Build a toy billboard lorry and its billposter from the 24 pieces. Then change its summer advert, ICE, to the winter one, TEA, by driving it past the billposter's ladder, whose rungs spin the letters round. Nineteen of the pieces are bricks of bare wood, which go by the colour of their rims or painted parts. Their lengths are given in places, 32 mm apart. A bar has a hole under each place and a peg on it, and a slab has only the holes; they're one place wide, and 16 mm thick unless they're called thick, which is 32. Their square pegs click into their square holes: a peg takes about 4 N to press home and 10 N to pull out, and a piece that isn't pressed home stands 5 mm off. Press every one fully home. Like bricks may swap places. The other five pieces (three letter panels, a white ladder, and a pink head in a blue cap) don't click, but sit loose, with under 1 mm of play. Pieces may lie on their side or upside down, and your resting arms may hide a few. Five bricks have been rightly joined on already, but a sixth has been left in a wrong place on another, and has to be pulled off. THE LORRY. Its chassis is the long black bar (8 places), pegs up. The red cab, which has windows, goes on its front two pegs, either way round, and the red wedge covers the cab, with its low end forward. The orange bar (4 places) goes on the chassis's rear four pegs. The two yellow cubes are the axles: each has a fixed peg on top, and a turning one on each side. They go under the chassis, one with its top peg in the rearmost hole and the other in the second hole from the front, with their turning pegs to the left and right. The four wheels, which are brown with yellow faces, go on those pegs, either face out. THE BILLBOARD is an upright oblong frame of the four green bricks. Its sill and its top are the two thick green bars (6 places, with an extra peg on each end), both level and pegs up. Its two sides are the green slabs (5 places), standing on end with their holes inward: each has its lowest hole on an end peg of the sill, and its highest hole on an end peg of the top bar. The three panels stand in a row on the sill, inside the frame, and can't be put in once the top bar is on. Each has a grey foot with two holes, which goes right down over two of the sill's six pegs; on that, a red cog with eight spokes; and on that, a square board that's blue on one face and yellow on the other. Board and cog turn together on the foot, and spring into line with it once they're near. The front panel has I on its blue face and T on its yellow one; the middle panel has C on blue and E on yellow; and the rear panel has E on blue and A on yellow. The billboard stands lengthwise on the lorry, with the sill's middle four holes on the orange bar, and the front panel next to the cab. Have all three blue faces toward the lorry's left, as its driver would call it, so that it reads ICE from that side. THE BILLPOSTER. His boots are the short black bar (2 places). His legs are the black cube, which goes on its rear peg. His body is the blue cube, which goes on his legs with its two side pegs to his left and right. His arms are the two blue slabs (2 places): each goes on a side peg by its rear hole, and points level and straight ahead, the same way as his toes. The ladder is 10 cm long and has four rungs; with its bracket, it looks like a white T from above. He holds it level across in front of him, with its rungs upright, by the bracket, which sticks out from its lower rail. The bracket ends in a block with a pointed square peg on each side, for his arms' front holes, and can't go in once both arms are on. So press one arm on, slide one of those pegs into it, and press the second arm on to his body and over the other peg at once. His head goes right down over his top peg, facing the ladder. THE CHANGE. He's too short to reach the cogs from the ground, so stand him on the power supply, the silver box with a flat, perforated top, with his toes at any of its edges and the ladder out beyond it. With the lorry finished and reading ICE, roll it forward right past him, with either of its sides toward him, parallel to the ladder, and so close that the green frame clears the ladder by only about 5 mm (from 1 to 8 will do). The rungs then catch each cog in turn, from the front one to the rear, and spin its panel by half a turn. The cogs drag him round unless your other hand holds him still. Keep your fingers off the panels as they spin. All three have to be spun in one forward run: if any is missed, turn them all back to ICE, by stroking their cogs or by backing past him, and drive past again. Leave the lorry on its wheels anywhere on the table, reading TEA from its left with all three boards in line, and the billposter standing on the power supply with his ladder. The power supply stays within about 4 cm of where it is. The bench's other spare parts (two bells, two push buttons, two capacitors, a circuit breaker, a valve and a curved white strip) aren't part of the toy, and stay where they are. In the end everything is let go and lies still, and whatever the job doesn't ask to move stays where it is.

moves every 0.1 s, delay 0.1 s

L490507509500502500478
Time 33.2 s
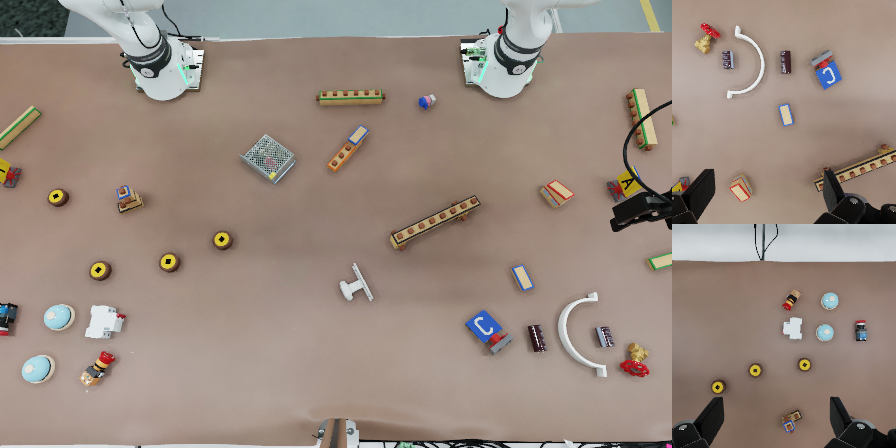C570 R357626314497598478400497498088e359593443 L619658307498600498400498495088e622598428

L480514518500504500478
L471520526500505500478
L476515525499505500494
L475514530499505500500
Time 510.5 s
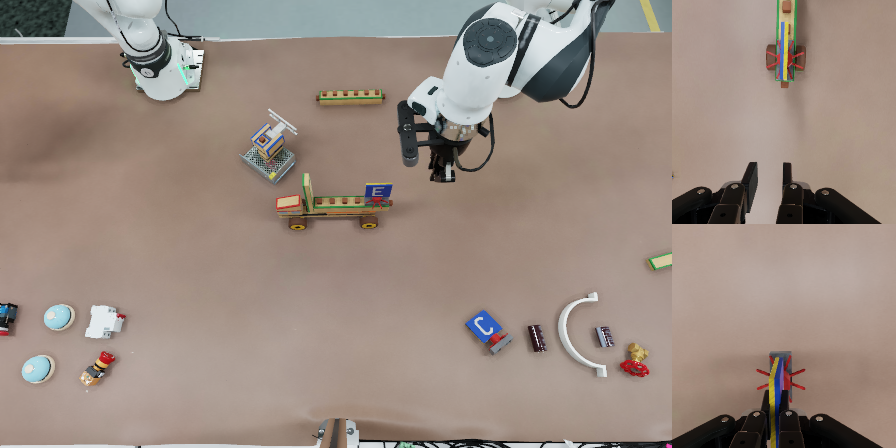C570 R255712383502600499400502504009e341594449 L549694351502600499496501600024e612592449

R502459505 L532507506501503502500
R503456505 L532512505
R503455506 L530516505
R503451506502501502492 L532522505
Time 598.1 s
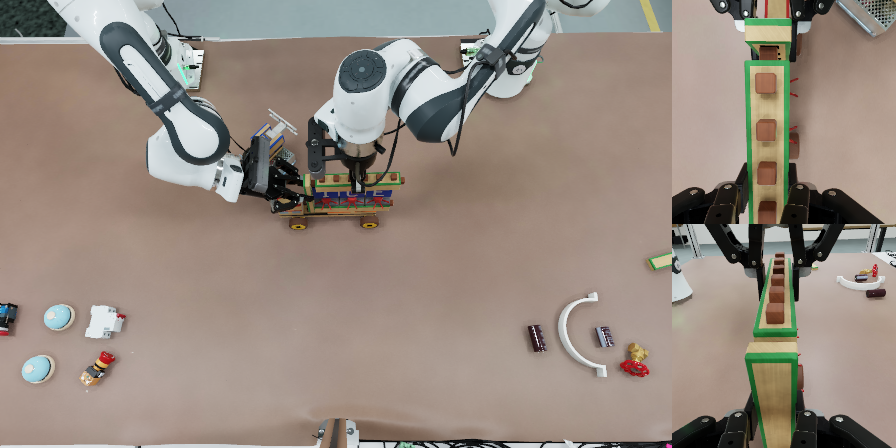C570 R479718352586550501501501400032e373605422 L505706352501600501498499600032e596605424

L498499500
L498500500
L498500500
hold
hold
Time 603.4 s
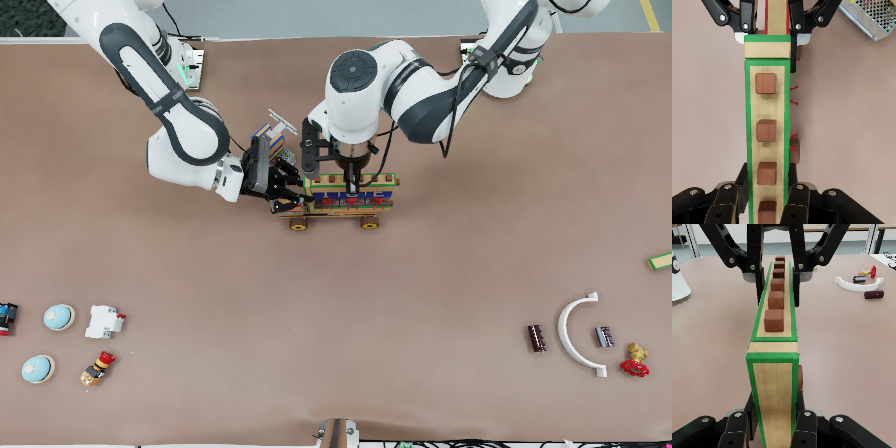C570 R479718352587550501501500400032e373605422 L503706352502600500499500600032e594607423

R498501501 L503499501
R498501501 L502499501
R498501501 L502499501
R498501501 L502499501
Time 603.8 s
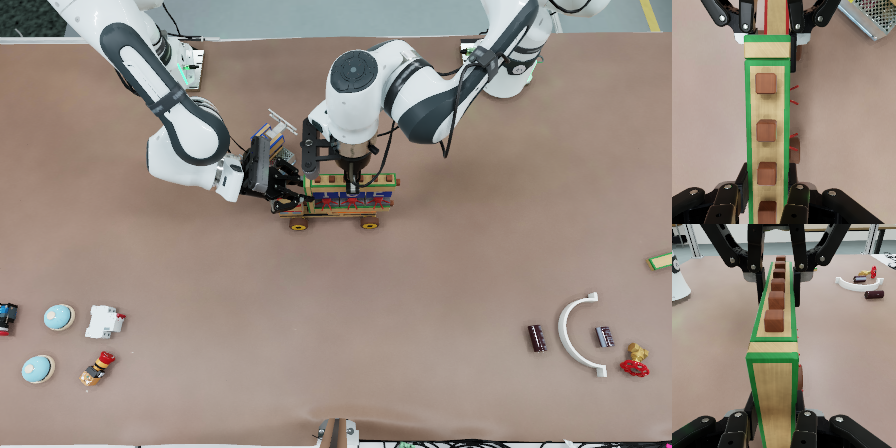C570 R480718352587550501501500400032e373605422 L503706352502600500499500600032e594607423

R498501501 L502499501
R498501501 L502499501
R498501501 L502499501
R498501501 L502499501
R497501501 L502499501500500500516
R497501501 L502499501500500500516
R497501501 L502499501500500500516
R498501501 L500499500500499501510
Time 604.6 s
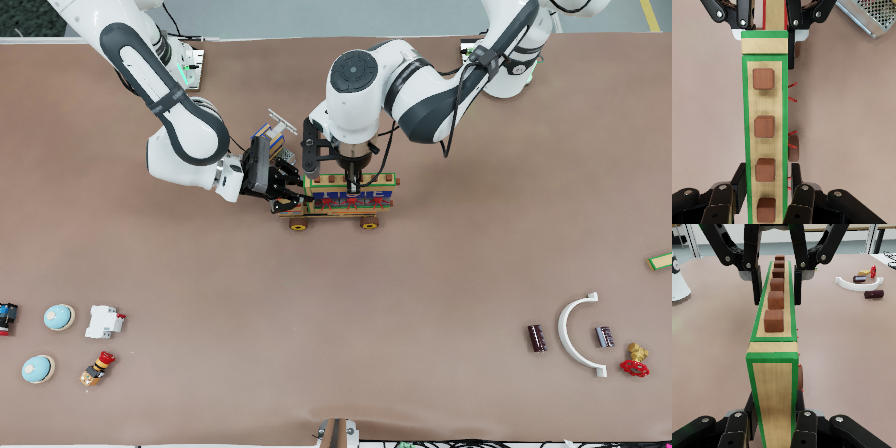C570 R479718351587550500500500400032e373605422 L505705352503600501500499600048e595606423

L494488499
R503501501 L491477499
R504500501 L493467498
R504500501 L496459497
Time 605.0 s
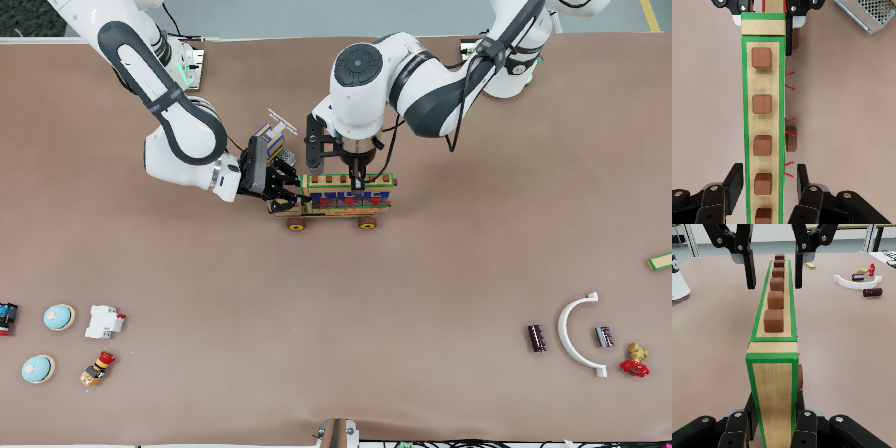C570 R478718351586550500500500400032e373604422 L506702353503600501499499600048e596605425

R504500501 L507461494500500500518
R504500501 L518465492501499499518
R504500501 L526471490501499498517
R503500501 L519481491501499499505
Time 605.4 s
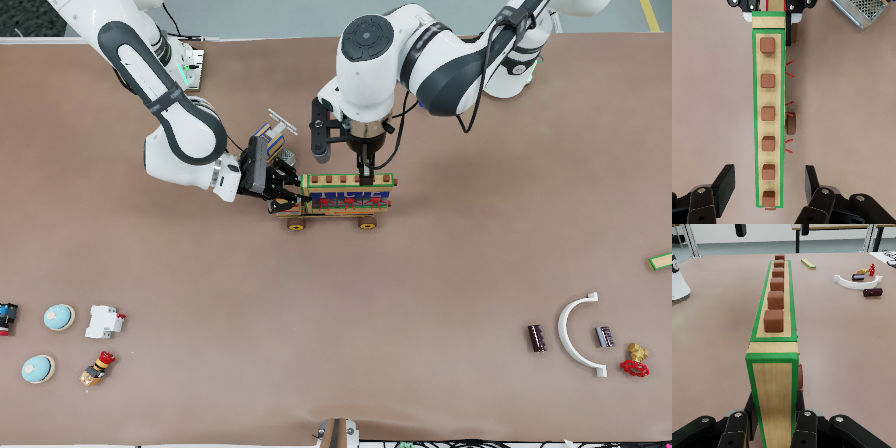C570 R478718352586550500500500400032e373604422 L512689352506600501498499600066e599601429

R503500501 L522486490501498499500
R503500500 L526490491501498498500
R502500500 L533491490502498497500
R502500500 L526493491
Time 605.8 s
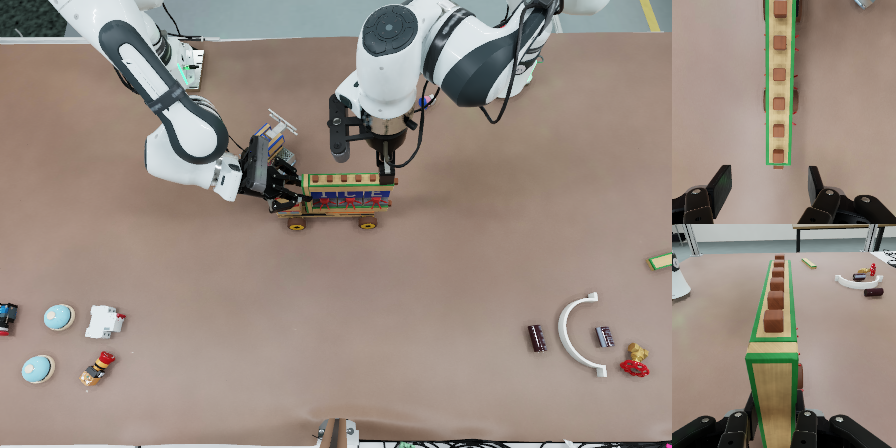C570 R478718352586551500501500400032e373604422 L522684350509600503497498600066e602599431

L529496491501498498500
L532499491500498498500
L538501491500498497500
L530502492
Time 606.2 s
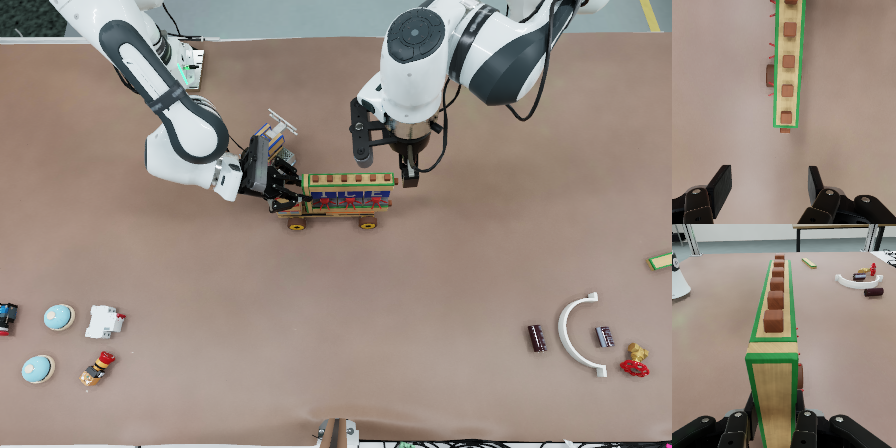C570 R478718352586551500501500400032e373604422 L532682348512599504495496600066e604598433

L532501492500499497500
L533501492500499497500
L538501491500499496500
L530501490499499497500
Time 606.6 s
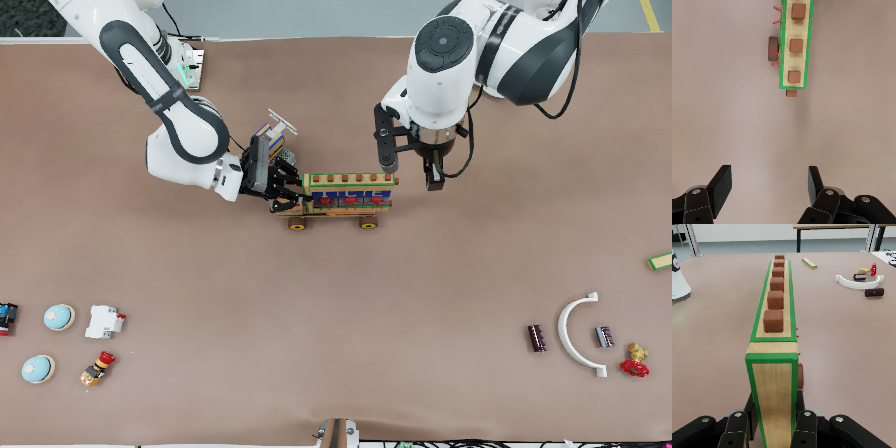C570 R479718352586551501501500400032e373605422 L543682347516598506494495600066e607596436

L532501489499499497500
L535501489499499496500
L541501488499499495500
L533501488498499496500
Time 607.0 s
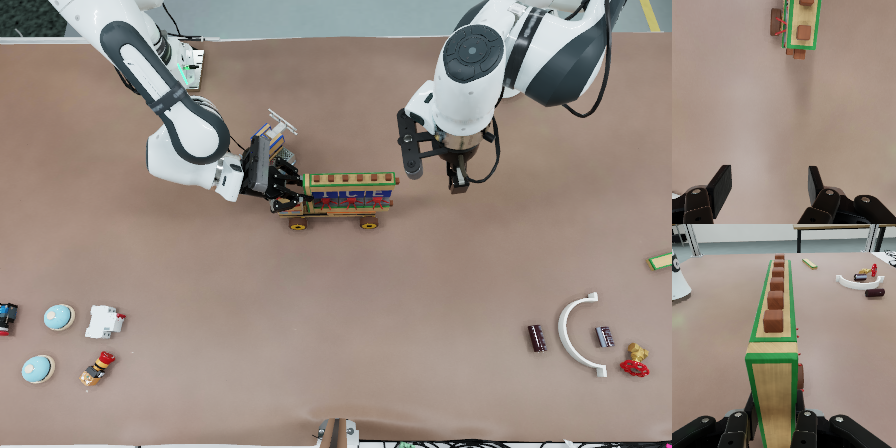C570 R479718352586551501501500400032e373605422 L555682346519598508492493599066e609595438

L535501486497500495500
L537500486497500494500
L543500485498500494500
L534500486498500495500
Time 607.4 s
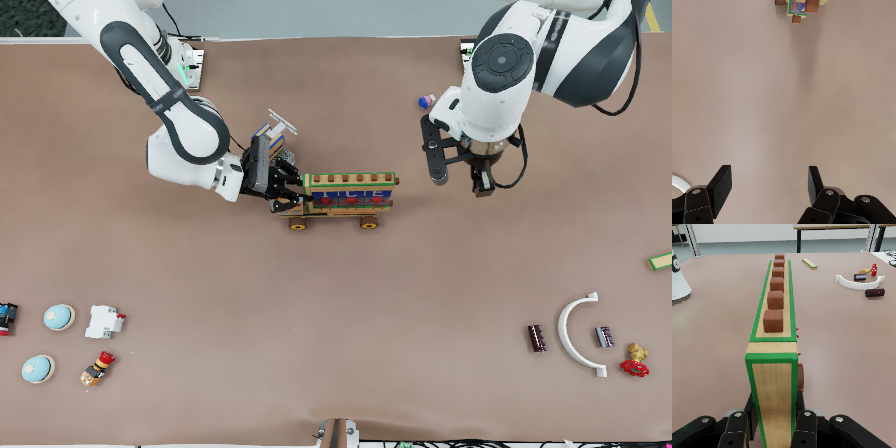C570 R479718352586551501501500400032e373605422 L566683344523597509490493599066e611594440

L536500485498500495500
L538500484497500494500
L543500484497500493500
L534500485497500494500
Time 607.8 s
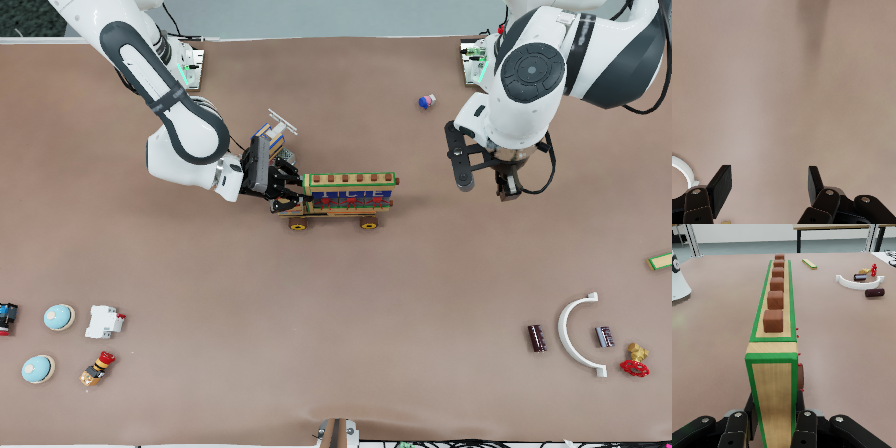C570 R479718352586550501501500400032e373605422 L579683342527596511488492599066e613594441

L536500485498500494500
L538499485498501493500
L544499484498501493500
L534500485498501494500
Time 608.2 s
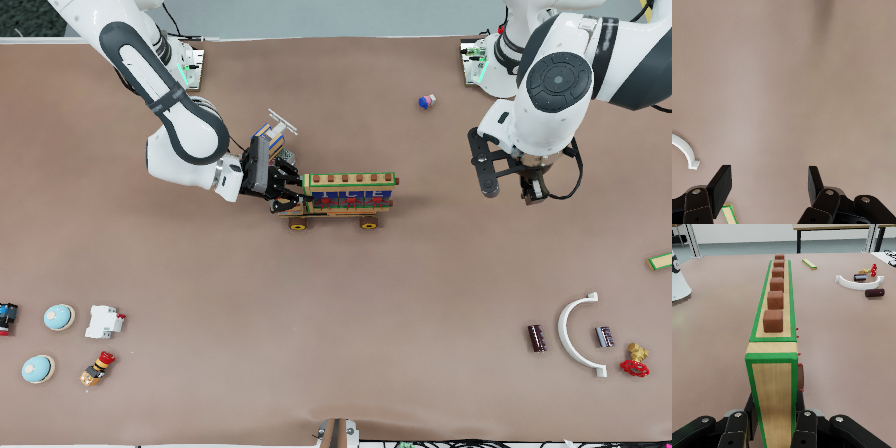C570 R479718352586550501501500400032e373605422 L591683340531594512486492599066e615593442

L536499485498500494500
L538499484498500494500
L543499483498500493500
L535499484498501494500
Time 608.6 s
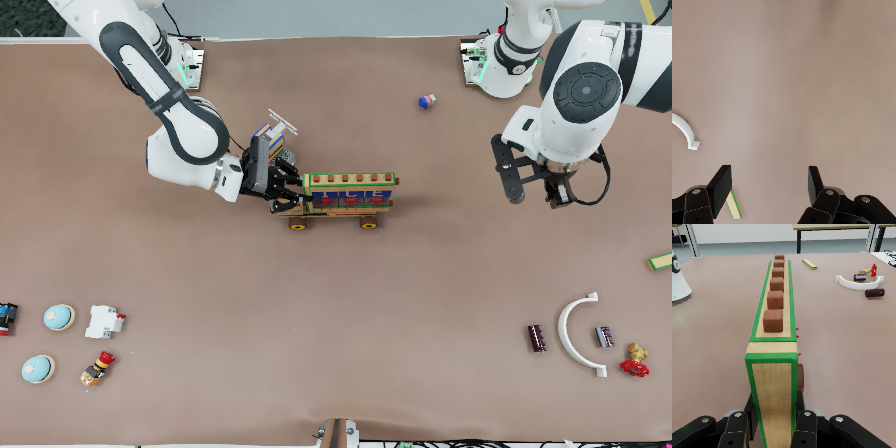C570 R479718352586550501501500400032e373605422 L601683339534593513484492598066e616593442

L537499484498501494500
L538499483497501493500
L543499482497501492500
L534499483497501494500
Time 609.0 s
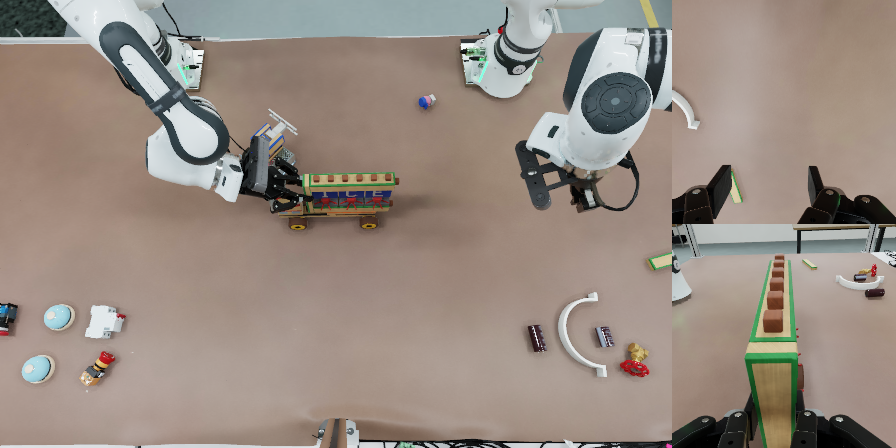C570 R479718352586550501501500400032e373605422 L615682337539591514482492598066e617593441

L536500483498501494500
L538500481497502494500
L544500479497502493500
L534501480497502494500
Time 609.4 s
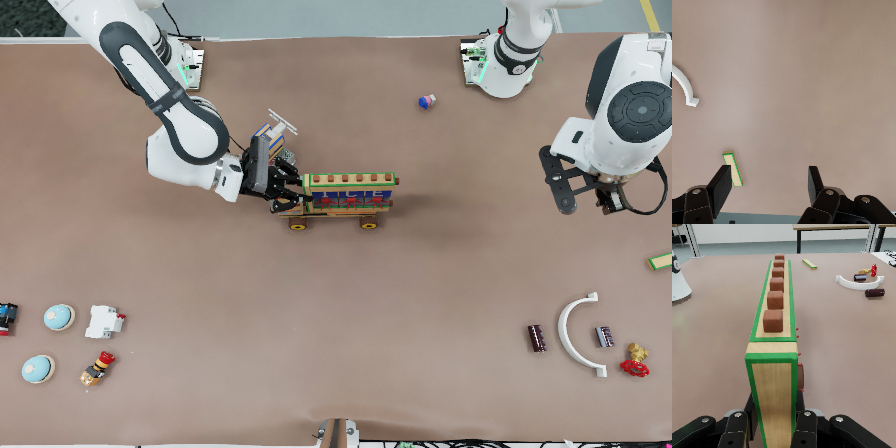C570 R479718352586550501501500400032e373605422 L625682336542590516481492598066e619593441

L535502478497502494500
L537502477497502493500
L543503475497502493500
L534504475497502494500
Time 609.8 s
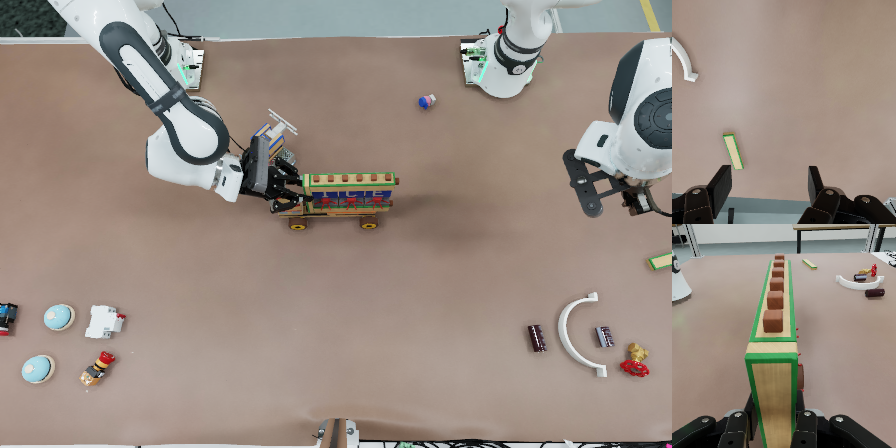C570 R479718352586550501501500400032e373605422 L639681336546587517479492598066e620593441

L536505474497502494500
L538506472497502493500
L543506470498502492500
L534507471498502494500
